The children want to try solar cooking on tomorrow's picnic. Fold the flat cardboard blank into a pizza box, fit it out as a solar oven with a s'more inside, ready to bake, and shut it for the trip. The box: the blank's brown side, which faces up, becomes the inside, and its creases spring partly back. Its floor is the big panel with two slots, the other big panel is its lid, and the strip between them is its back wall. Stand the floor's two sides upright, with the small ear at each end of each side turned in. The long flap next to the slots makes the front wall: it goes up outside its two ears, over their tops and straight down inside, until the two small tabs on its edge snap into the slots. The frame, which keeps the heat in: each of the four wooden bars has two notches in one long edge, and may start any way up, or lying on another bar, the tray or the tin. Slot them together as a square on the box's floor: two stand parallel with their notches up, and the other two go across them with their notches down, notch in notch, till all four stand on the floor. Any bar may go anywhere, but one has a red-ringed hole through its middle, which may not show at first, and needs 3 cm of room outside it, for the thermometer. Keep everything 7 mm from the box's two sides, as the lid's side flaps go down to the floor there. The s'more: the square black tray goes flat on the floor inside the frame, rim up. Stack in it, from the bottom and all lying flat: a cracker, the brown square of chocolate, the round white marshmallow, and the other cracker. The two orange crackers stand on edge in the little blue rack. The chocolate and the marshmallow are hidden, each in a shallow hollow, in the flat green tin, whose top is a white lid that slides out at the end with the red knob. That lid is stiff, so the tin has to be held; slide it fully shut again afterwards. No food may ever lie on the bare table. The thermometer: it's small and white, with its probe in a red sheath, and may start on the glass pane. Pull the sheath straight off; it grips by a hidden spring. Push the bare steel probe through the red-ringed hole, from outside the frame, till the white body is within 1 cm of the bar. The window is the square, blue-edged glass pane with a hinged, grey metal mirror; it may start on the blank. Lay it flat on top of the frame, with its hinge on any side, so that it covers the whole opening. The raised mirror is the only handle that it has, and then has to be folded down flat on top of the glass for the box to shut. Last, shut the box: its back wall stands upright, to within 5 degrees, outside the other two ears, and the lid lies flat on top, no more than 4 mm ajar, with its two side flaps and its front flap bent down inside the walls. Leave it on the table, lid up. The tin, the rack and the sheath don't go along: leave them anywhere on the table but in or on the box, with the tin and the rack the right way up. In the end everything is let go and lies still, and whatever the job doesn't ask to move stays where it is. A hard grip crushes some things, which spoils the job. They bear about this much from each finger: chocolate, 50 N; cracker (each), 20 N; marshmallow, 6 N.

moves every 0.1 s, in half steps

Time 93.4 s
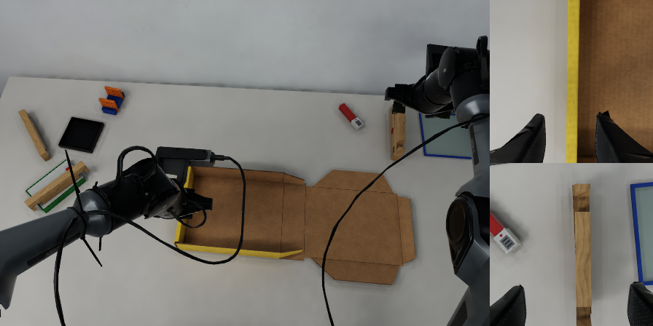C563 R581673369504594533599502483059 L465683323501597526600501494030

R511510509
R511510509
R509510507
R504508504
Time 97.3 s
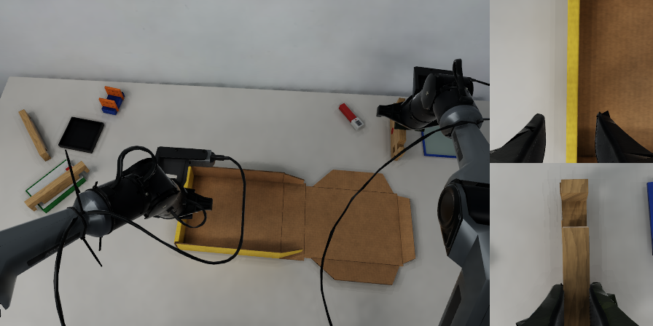C563 R584693373505594533599501484014 L465683323501597526600501494030

hold
R500490500 L472488506502500498500
R500480500 L445476510504502498500
R500472500 L425472513504504498500
R488458499 L416474508504504498500
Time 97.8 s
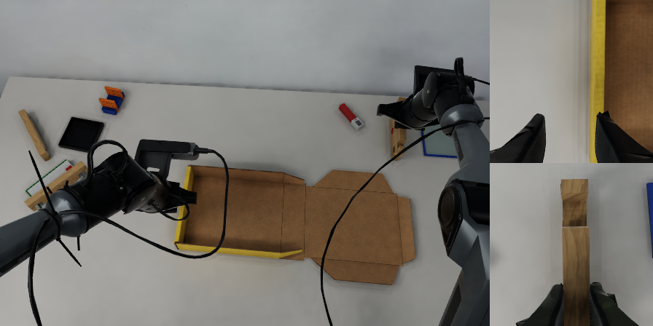C563 R584692373504594532599501483014 L458678324503596529600499492030

R478446499 L414476502504506498500
R468438500 L416476500506506498500
R444448500500500500490 L418478495508506499500
R422466499 L419480491510504499500
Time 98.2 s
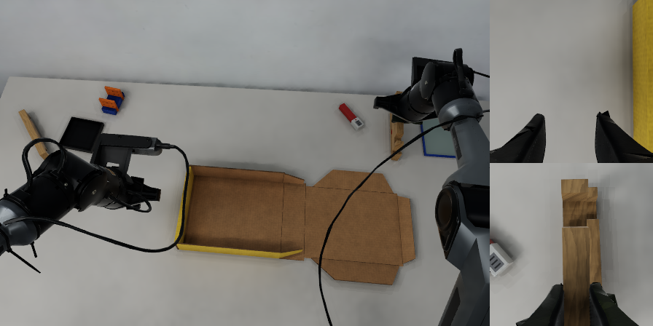C563 R580687373503595532598502483014 L445673325505595531599498490030

R410480496498498500490 L421480489510504499500
R432484496 L445488494508504499500
R435484492 L447488489508504501500
R429486491498498498490 L439488482510504501500
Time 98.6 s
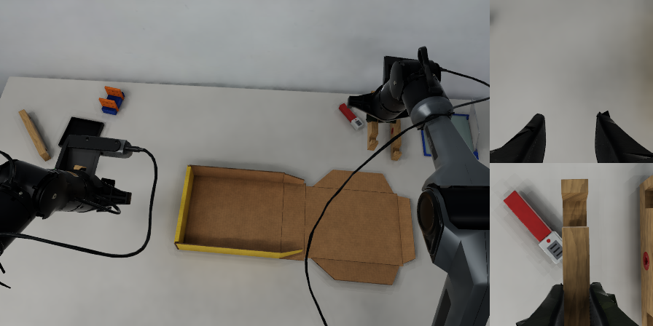C563 R566686374502595531599503484014 L433669323506593537599498487030

R421486487 L426484477514504503500
R437486488 L447490483510504501500
R435486484 L471498492506502502500
R429486481498498500490 L490504499
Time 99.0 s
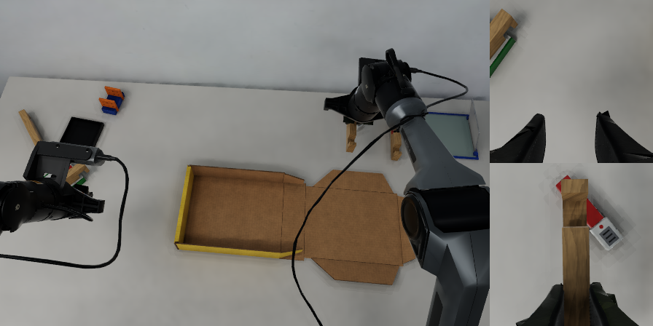C563 R554686372502595530599502485014 L426666320506591541599500485030

R420488477 L496508500
R439488482 L496508500
R436488478 L496508500
R432488474 L496508500
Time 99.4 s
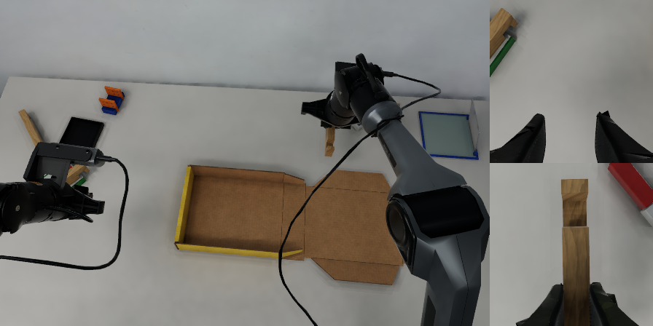C563 R543687370501596529599503486014 L426666320506591541599500485030

R424488471498500496490 L498504500
R442486476
R440486474
R434484472
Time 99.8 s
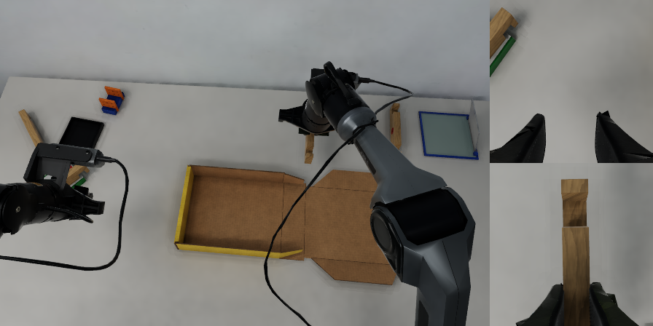C563 R532687366502596528599502487014 L425667320506591542599500485030

R428486469
R442486474
R442486470
R439486464500500498490
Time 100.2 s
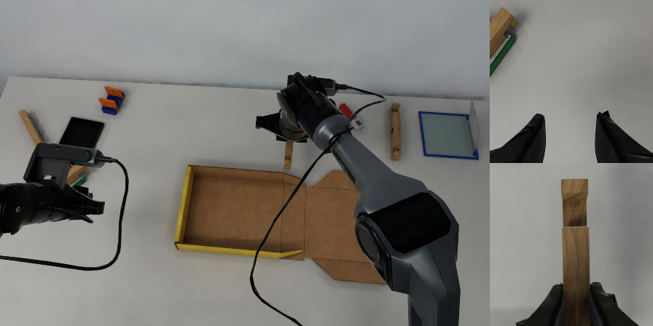C563 R520687362502596528599502487014 L425667320506591542599500485030

R433486458
R448486465
R447486461502498498490
R443486458
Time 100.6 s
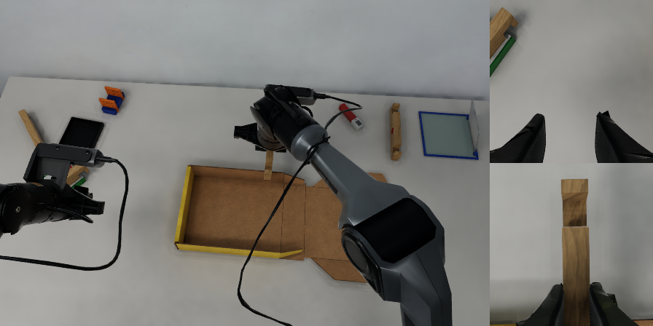C563 R510687356502596528599502488014 L425667320506591542599500485030

R437486452
R449484463
R451484457
R449484453504500496490
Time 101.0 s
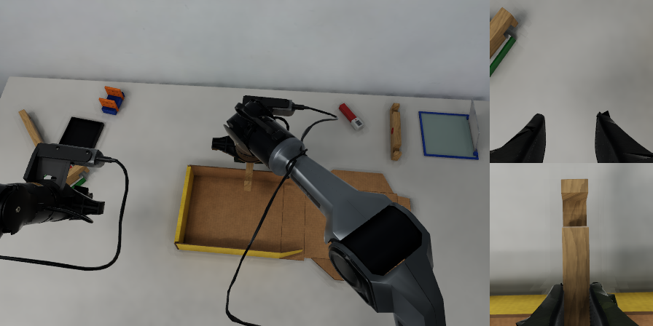C563 R500687350501596529599502489014 L425667320506591542599500485030

R442484448
R455486457
R457486453
R453486449504500498490
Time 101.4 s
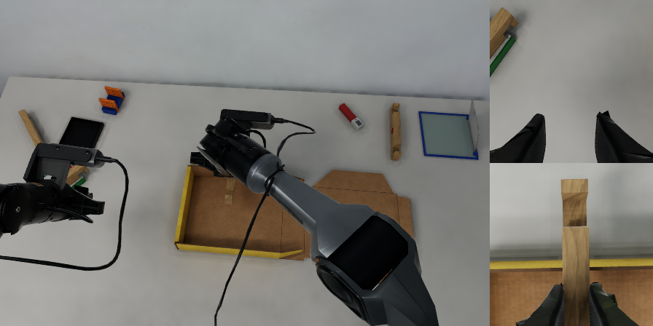C563 R491687343502595530599502490014 L425667320506591542599500485030

R450486445
R461486454
R469486458504500498490
R476486464
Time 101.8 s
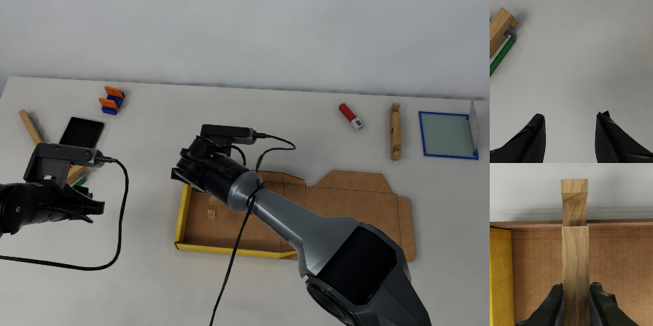C563 R483687335501595531600502490014 L425667320506591542599500485030

R480486467
R482484469
R486484473504500498490
R491484479
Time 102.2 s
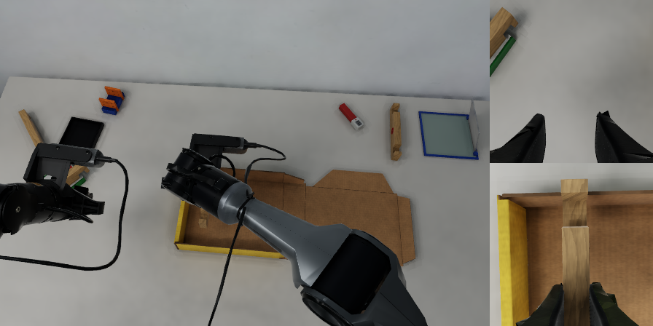C563 R479687331501595531600502490014 L425667320506591542599500485030

R493486482
R493486484
R493486484
R493486484
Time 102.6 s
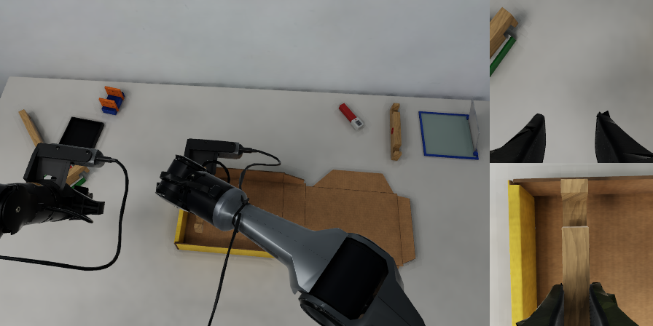C563 R477687329501595532600502490014 L425667320506591542599500485030

R497486488
R499484492
R502484498
R504486498
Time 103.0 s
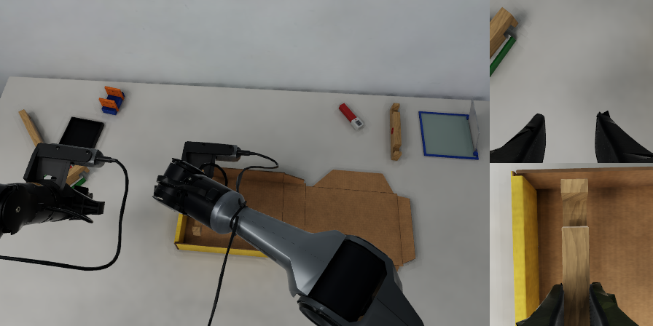C563 R477687328501595532600502490014 L425667320506591542599500485030

R504484500
R504484500
R502486500
R500488500
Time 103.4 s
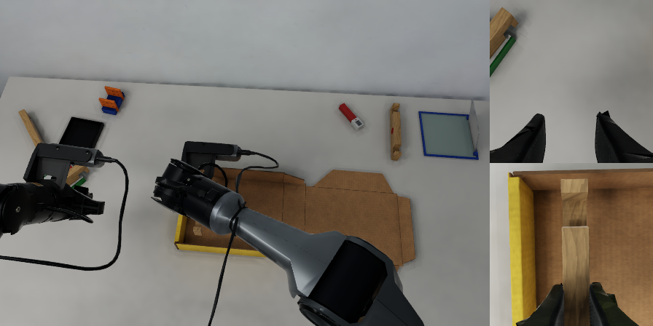C563 R477686328503595532600500490014 L425667320506591542599500485030

R498492500
R500496500
hold
hold
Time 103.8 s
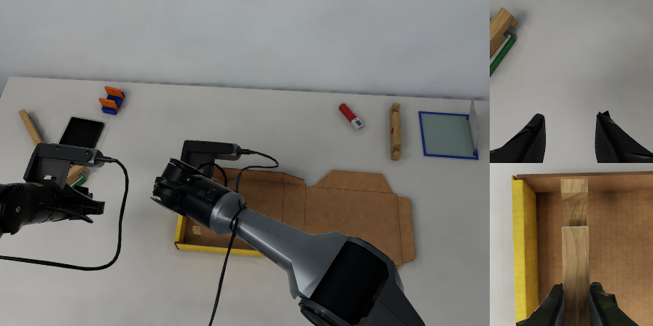C563 R477685328503594533600501490014 L425667320506591542599500485030

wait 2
R498526500
R496544500
R496554500
R494558500
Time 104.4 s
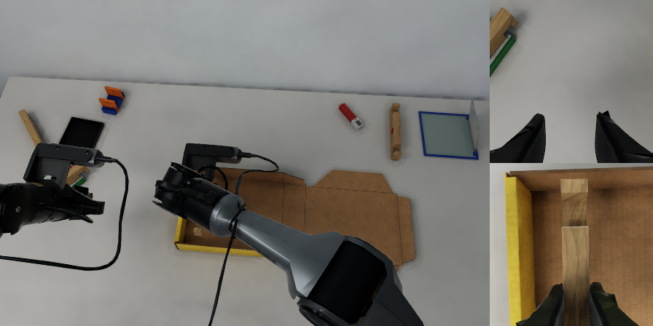C563 R477688328503594533599501489014 L425667320506591542599500485030

R494556500
R496552500500498500490
R496546500
R496540500
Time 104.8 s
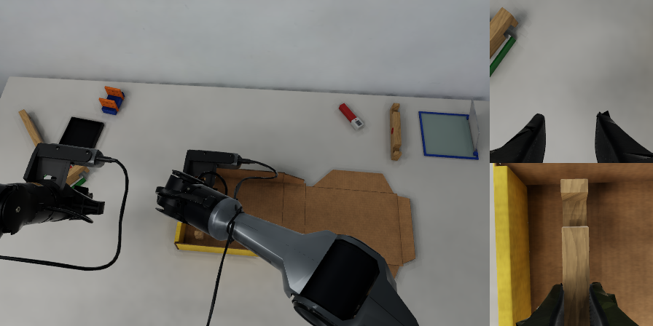C563 R477694328503594534599501489014 L425667320506591542599500485030

R496534500
R498534498
R498534498
R498538498
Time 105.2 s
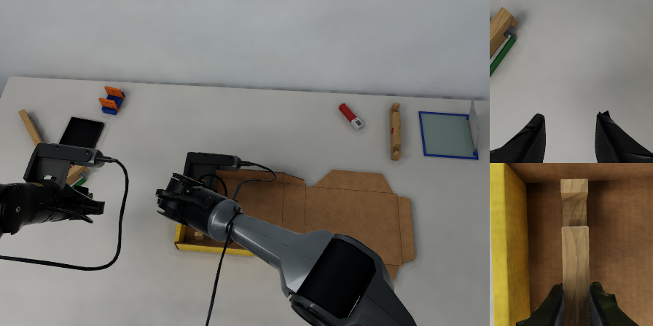C563 R477696328502594534599501489014 L425667320506591542599500485030

R498534498
R500528498
R500522498
R500520496
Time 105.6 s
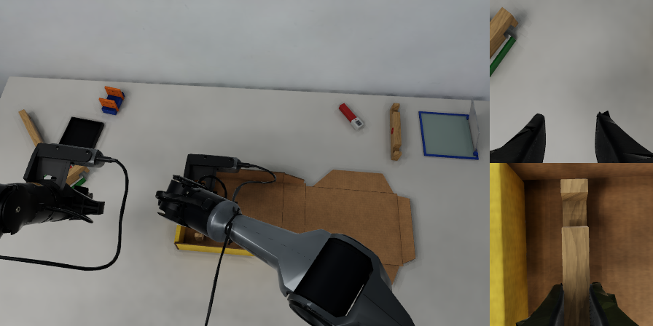C563 R477698328503594534599501489014 L425667320506591542599500485030

R500520496
R500520498
R500516498
R500510498
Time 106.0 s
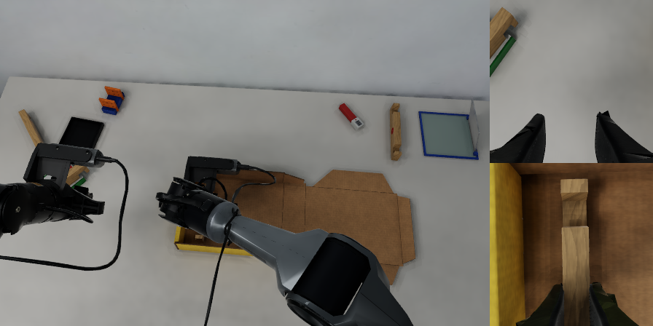C563 R477700328503594534599501490014 L425667320506591542599500485030

R500504500
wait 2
R500502500500500498514
R500502500500500498513
R500502500500500500509
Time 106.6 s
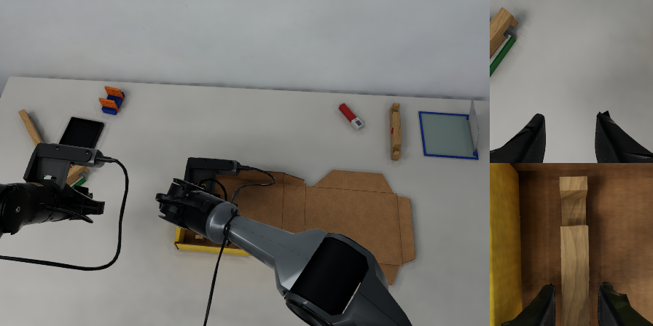C563 R477700328503594533600500490025 L425667320506591542599500485030

hold
R498494500
R500496500
R500468500
R500440500
R521422521
R543414541498502500500
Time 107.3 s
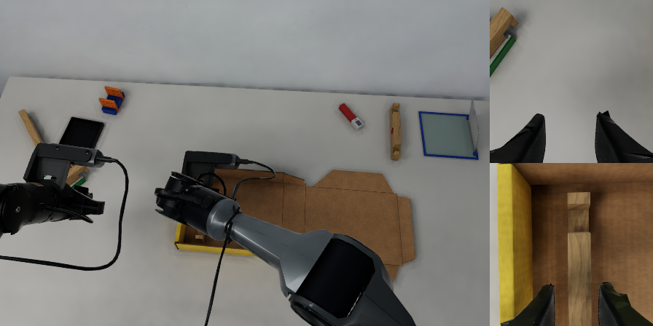C563 R477693329502594534600501491025 L425667320506591542599500485030

R560440554496502498506
R572466563494504498506
R574484561494502498500
R551488539
